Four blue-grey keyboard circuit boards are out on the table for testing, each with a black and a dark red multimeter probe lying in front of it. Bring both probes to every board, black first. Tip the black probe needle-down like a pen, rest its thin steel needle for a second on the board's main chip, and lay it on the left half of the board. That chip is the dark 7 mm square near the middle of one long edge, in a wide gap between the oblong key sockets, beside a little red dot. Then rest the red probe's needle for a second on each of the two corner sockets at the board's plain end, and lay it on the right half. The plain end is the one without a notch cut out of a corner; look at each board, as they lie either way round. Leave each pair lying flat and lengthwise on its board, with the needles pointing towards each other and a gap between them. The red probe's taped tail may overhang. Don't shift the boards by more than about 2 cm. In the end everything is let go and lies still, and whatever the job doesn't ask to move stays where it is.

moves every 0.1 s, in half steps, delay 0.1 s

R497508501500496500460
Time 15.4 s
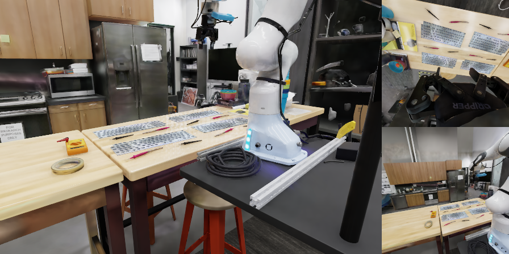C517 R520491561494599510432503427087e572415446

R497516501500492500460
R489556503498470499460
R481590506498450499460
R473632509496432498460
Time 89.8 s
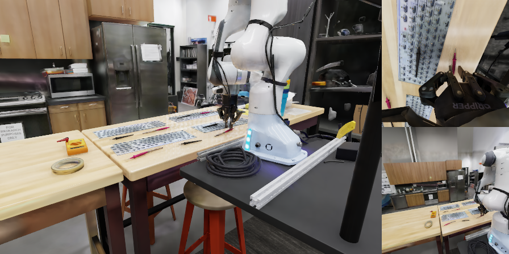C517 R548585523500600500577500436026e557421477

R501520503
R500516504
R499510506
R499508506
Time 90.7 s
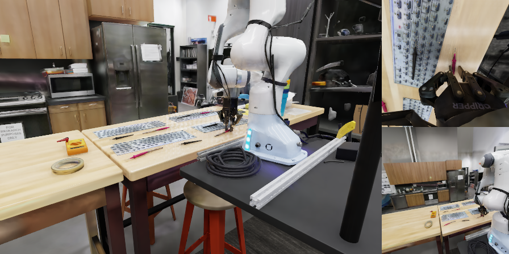C517 R548588523500600500577500436026e556423481

R498502504
hold
hold
hold
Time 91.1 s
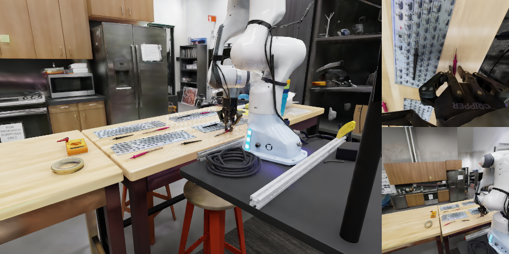C517 R548588524500600500577500436026e556423481

hold
hold
R501500498500500500474
R501500498500500500474
R501498498500500500477
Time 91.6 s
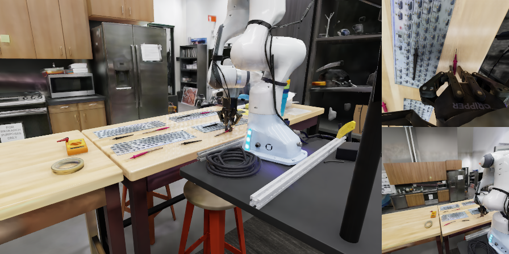C517 R548588524500600500577500436018e556423482

R501498498500500500486
R501494498500500500490
R501488498500500500490
R498470499500500500490
R498450499
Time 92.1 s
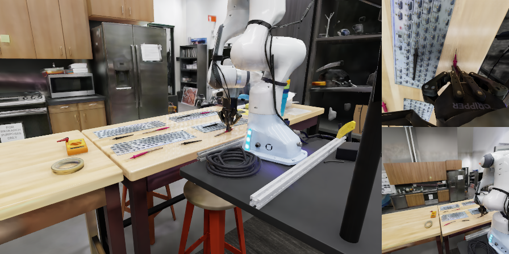C517 R548588524500600500577500436010e556423481

R495444502500518500490
R489442503500534500490
R478456504500568500490
R468470506500596500490
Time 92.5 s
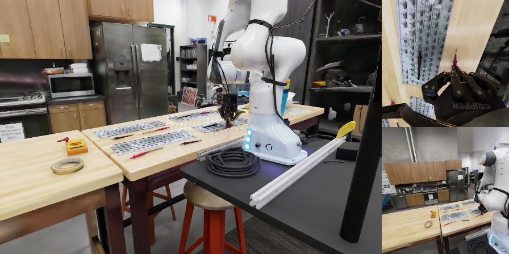C517 R547583525500600500570500429010e557421476

R461480509500616500490
R457488514500626500490
R455492517498632499490
R456494520498634499490
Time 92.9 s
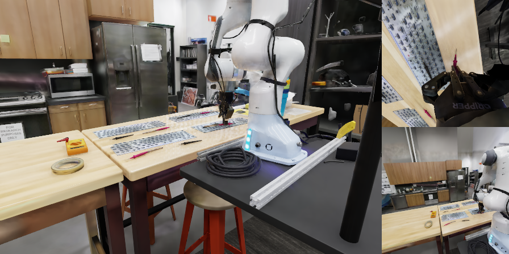C517 R543581527499600501523501403010e556420473

R458498521498636499490
R458500521498636499490
R458502521498636499490
R458504521496636500490
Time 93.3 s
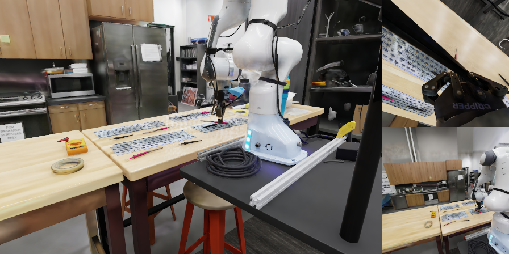C517 R537580530499600501458501409010e554420473

R458504521496636500490
R458504521496636498490
R460504522498628499490
R462504521498622499490
